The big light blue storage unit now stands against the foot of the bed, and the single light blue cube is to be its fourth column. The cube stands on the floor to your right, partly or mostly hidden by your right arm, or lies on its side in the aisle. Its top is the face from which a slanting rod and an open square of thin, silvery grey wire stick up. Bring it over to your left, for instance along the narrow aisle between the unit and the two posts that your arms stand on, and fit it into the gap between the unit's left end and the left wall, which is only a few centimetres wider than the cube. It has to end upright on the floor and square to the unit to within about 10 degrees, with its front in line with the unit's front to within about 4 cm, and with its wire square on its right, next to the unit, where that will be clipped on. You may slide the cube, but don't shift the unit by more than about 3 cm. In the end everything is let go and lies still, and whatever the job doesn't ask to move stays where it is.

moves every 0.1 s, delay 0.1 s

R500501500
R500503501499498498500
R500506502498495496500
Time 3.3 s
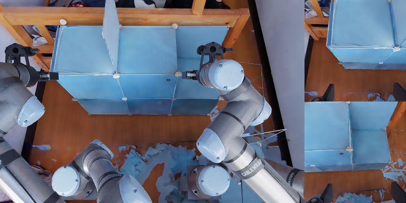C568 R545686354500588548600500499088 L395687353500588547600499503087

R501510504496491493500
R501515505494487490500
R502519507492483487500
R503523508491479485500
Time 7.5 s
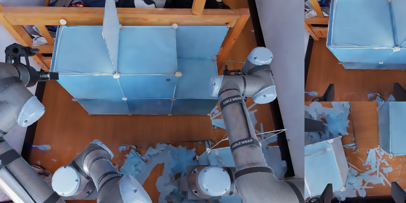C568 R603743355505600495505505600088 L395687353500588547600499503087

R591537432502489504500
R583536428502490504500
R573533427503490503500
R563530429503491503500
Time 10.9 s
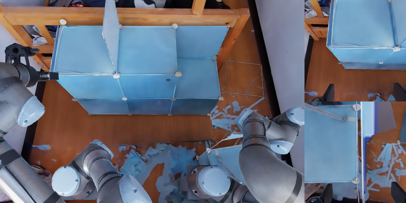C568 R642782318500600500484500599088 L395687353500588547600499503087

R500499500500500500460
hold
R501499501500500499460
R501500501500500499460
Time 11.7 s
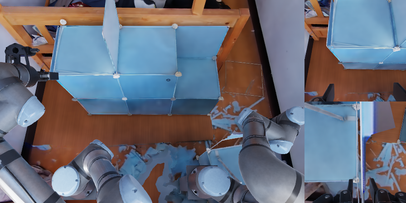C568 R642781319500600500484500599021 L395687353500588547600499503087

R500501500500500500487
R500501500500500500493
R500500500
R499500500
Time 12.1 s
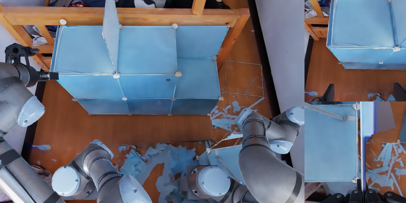C568 R642781318500600500484500599004 L395687353500588547600499503087

R499500499
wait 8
R501499500
R502497500
R505493499500502500497
R507489498501503500497
R510485498501505500497
R512482498501506500497
R514480497501508500497
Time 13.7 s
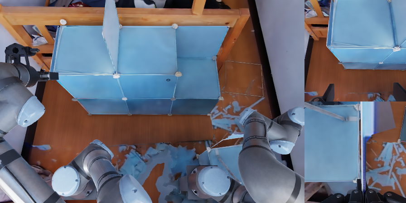C568 R643779317500600499487501599004 L395687353500588547600499503087

R515479497501509500497
R516479496501510500497
R516479496500511499497
R516479497500512499497
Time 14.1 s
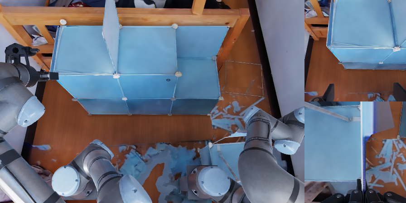C568 R646775316499600500493500600004 L395687353500588547600499503087

R515480497500513499497
R514480498500513499497
R512481499501514499497
R510482500501514499497
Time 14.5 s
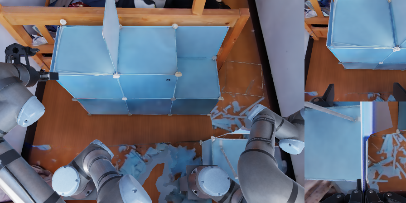C568 R649771315500600499504501600004 L395687353500588547600499503087

R508483502501515500497
R507485503501515500497
R505486505501515500497
R504486507501515500497
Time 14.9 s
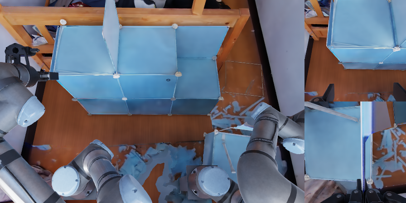C568 R651767315499600500516501599004 L395687353500588547600499503087

R503485508500515499497
R503482510500515499497
R502479512500515499497
R503476513500515499497
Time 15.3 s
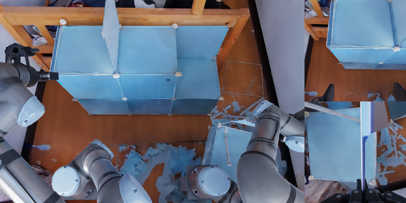C568 R651764316499600499528501596004 L395687353500588547600499503087

R503473515501515499497
R504471517501515499497
R504469519501515499497
R505467521501515499497
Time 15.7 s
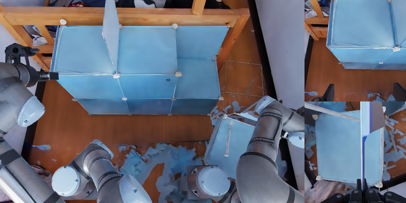C568 R652759319500600499540501592004 L395687353500588547600499503087

R506465522501514500497
R505472518500511500497
R504479513500507500497
R503487509500504500497
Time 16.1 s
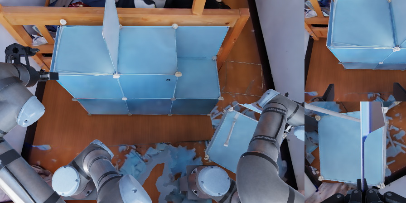C568 R653751324500600500551501586004 L395687353500588547600499503087

R502493505
R502496504
R501497503
R501498502
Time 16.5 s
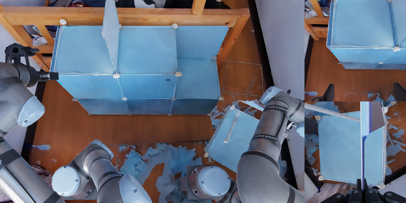C568 R653750325499600499553501585004 L395687353500588547600499503087

R501499502
hold
hold
hold
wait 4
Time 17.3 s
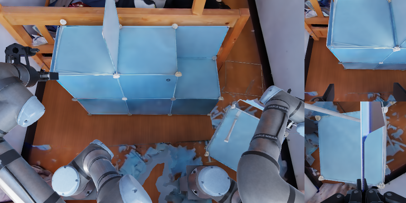C568 R653749326500600500553500585004 L395687353500588547600499503087

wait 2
R501500505500503500497 L500500500500500500472
R502500510500507500497 L500500500500500500472
R503500516500510500497 L500500500500500500472
R504499520501512500497
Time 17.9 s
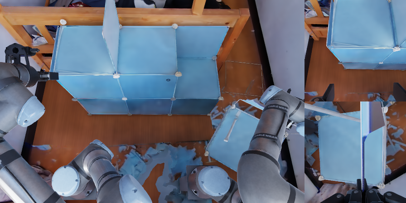C568 R653750327500600499555501583004 L395687353500588547600499503074

R504499522501514499497 L500500500500500500485
R503499523501514500497
R502499522500515500497
R500499521500516500497
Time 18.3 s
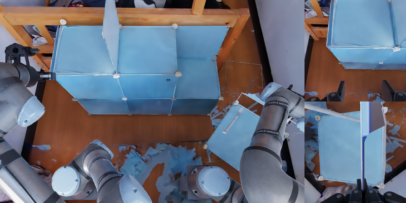C568 R654750331500600500563500578004 L395687353500588547600499503059

R498498519500517500497
R496499517500518500497
R493498514500518500497
R491499512500519500497
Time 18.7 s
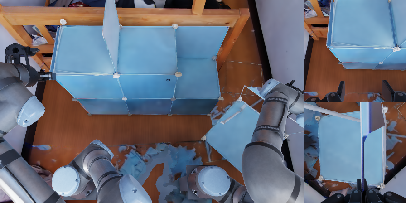C568 R654750335500600500573500568004 L395687353500588547600499503059

R489499510500519500497
R487499508500519500497
R485499506500520500497
R484499504500520500497
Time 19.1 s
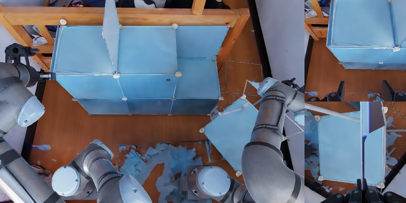C568 R652750338500600500583500556004 L395687353500588547600499503059

R482499503500520500497
R481499502500520500497
R480499502500520500497
R479499501500519500497
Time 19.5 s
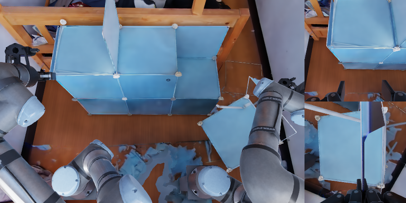C568 R648749339500600499591500542004 L395687353500588547600499503059

R478499501500519500497
R478499501501518500497
R478499500501517500497
R478499500501516500497
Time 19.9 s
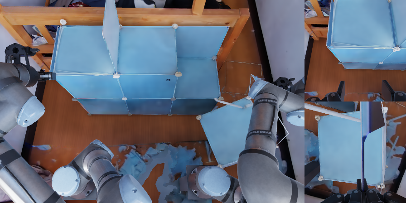C568 R643749339500600499596500527004 L395687353500588547600499503059

R478499501500515500497
R478499501500515500497
R477499501500513500497
R477499500500512500497
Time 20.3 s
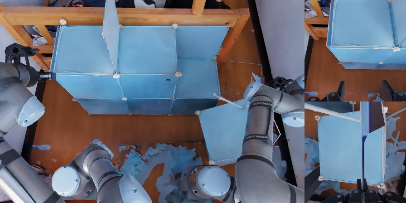C568 R637749339500600500599500514004 L395687353500588547600499503059

R478499500500510500497
R478499500500509500497
R478499500500507500497
R478499500500505500497
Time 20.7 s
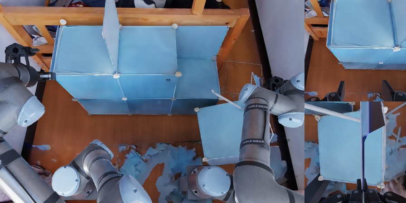C568 R632749339500600500600500506004 L395687353500588547600499503059

R477499500500503500497 L502502503499500499500
R477499500 L504504505498501498500
R476499500 L506505508497501496500
R475499500 L507506509497501496500
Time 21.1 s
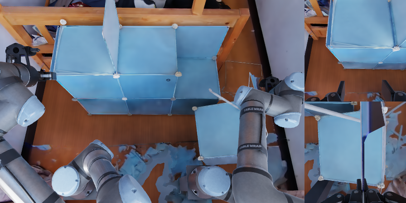C568 R627749339500600500600500503004 L395687353501589546600498503059

R475500500500501501497 L507506510497501495500
R475500499 L508507511496501495500
R475500499 L508507511496501495500
R477499499500500502497 L507506510497501496500
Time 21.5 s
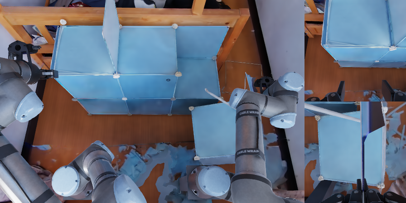C568 R620749339499600500600501502004 L397689356505590543600494502059

R477499500 L508507509497501496500
R476499500500500503497 L508507508497501496500
R476499500500500503497 L509507508497501496500
R475500500500500503497 L510507507497501496500
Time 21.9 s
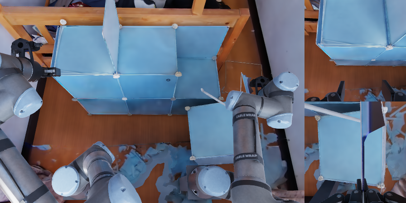C568 R615749339498600500600502502004 L399690357508591541600491501059

R474500499500500503497 L511507507497501495500
R474500499500500504497 L511508507497501495500
R474499499500501504497 L511508508497501495500
R476499499500501504497 L510507507497501496500
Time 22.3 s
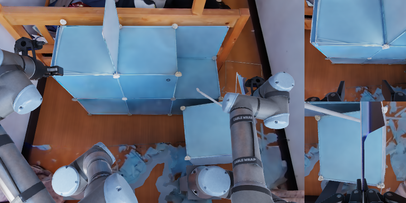C568 R610749339495600499600505502004 L401692359511591539599487501059

R476499500500501504497 L511507506497501496500
R476499500500500504497 L512507506497501496500
R475499500500500504497 L513507505497501496500
R474499500500500504497 L513508505497501496500
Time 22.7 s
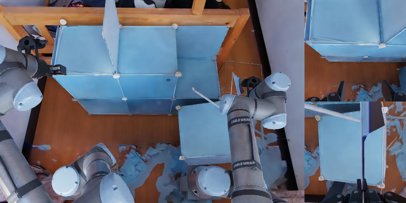C568 R604749339492600499600508502004 L404694361515592536599484500059

R474499499500500505497 L513508505497501496500
R474500499500501505497 L513508505497501496500
R474500499500501505497 L513508504497501496500
R476500499500501505497 L513507504497500497500
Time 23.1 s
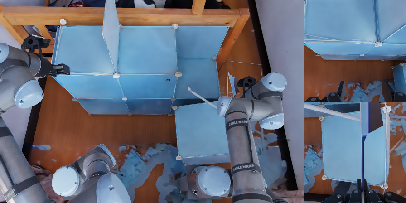C568 R597749339488599500599512502004 L407696362519592534598480500059

R475499499500500505497 L513508503497500497500
R475499500500500505497 L514508503498500497500
R475499500500500505497 L514508502498501497500
R474499500500500505497 L515509502498501497500
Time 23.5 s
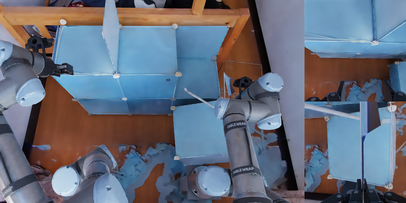C568 R592749339485599500599515502004 L410698362521593532598478500059

R474499499500501506497 L515510502498501496500
R474499499500501506497 L515510502497501496500
R474499500500501506497 L515510502497501496500
R475499500500500506497 L515509502497501497500
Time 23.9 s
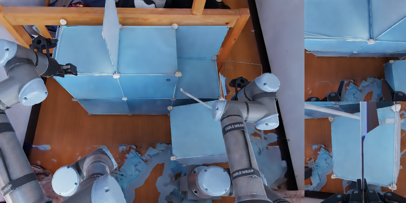C568 R586749338480598499598520501004 L413700363523592530597476500059

R475499500500500506497 L516509501497501497500
R475499500500500506497 L516509500498500497500
R474499500500500506497 L517510500498500497500
R474499500500501506497 L517510500498500497500
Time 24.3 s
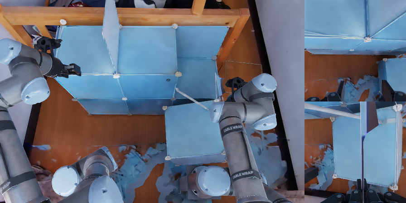C568 R580749338476597499597524501004 L417702363526593528596473500059

R474499500500501506497 L517510500498501497500
R474499500500501506497 L517510500498501497500
R474498500500500506497 L517510500498501497500
R475498499500500506497 L516510500498501497500
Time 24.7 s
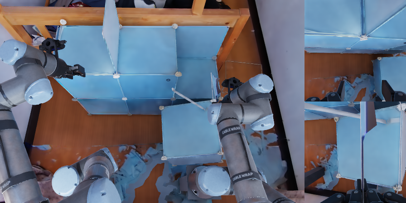C568 R574749338471596499596529501004 L421704363528592526596471500059

R475498499500500506497 L517510499498501497500
R474499499500500506497 L517510498498500497500
R474499500500500506497 L518510498498500497500
R474499500500501506497 L518510498498500497500
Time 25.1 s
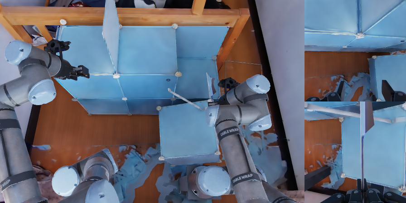C568 R568749338466594499594534501004 L425707363531592524595468500059

R474498500500501506497 L518510498498501497500
R474498500500501506497 L519511498498501497500
R473498500500500506497 L519511498498501497500
R475498500500500506497 L518510498498501497500
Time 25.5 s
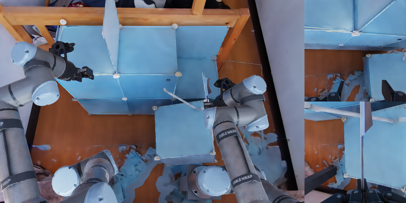C568 R562749338462593499593538500004 L429709362533592523594467500059

R475499500500500506497 L518510497498500497500
R475499499500500506497 L518510497498500497500
R474499499500500506497 L519510497498500497500
R474498499500501505497 L520511497498501497500
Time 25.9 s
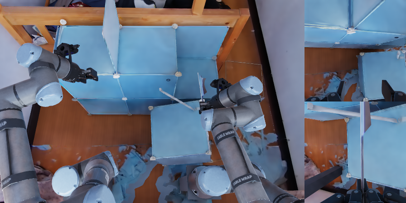C568 R556749338458591499591542501004 L433711362535591521593464500059

R473498500500501505497 L520511496498501498500
R473498500500501505497 L520511496498501498500
R473498500500500505497 L520511496498501498500
R475498500500500505497 L519510496498500498500
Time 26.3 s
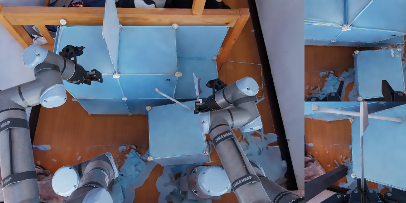C568 R550749338454589499589546500004 L438713361537591519593463500059

R475498499500500505497 L519510496498500497500
R475499499500500505497 L519510496498500497500
R475499499500500505497 L520511496498501497500
R474499499500500505497 L520511496498501497500
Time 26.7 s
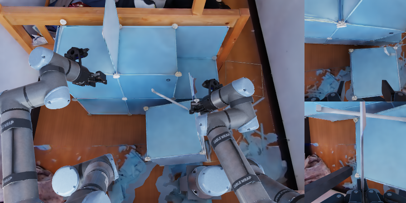C568 R545748338451587500587549500004 L442716360539591518592461500059

R474499500500500504497 L521511495498501497500
R474499500499500504497 L521511495498501497500
R474499500499501504497 L521511495498500498500
R476499499499501504497 L519510495498500498500
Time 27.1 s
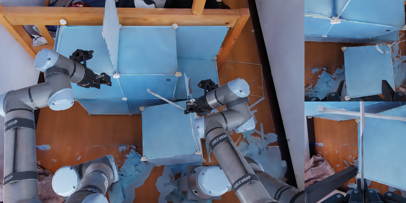C568 R538748338448585499585552500004 L448719358541590516591458500059

R476498499500501504497 L520510495
R476498499500500503497 L520510495498500498500
R475498499 L521511495498501497500
R474499499500500502497 L521511495498501497500
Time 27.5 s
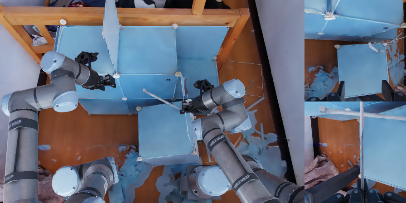C568 R533748338446584500584554500004 L452721357542590515590457501059

R474499499 L521511495498501497500
R474499499500500503497 L522511494498501497500
R474499499 L522511494498501497500
R477499499 L520511495
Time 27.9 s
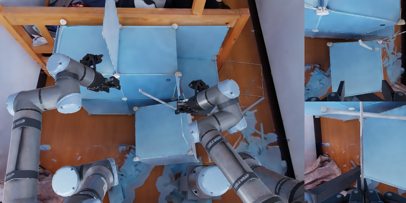C568 R527748338445583500583555500004 L457723356544589513589455501059

R477499498 L520511495
R477499497 L520511495498500498500
R476499496 L521511494498500498500
R475499496 L521511494498500497500
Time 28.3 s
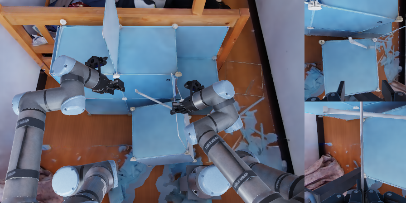C568 R521748337443582499582557500004 L462726355546588512589454501059

R475499496 L522511494498500497500
R475499496 L522511494498501497500
R475500496 L522511494498501497500
R478500496 L520510495498501497500
